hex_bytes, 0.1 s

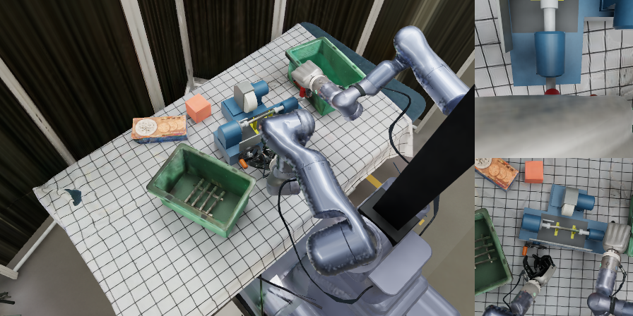R 238 920 855, -4 100 9, -48 -10 87, 23, tips -12 95 116, -28 116 142, -27 72 89, -41 85 76, -54 84 63. L 54 1006 611, -86 47 19, 49 68 55, 33, tips 1 97 116, 18 126 137, 22 85 85, 38 88 75, 62 88 84. Camera 1081, 0 85 53, 100 0 0

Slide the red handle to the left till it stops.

8147FD800800800800EBF8008008008008008008008008008008008008008008007EA80682F80B83384F98B800800800800800800800800800800800800800800800
